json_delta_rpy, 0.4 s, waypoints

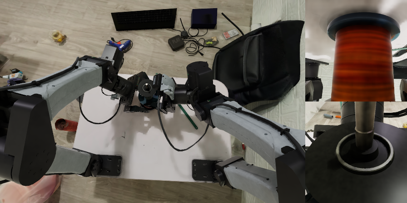R 243 35 364, 6 93 -36, 100 -8 -4, 63. L 245 40 327, -16 -77 -62, 99 -16 -5, 98. Camera 84 4 871, 26 3 -96, 5 -100 -2

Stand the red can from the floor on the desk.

{"right": {"position": {"x": 0.0, "y": -69.6, "z": 33.9}, "rotation": {"roll": 0.8, "pitch": -1.4, "yaw": -0.2}, "grip": 0.66}, "left": {"position": {"x": 10.5, "y": 73.5, "z": 47.9}, "rotation": {"roll": 2.4, "pitch": -2.8, "yaw": -1.0}, "grip": 1.00}}
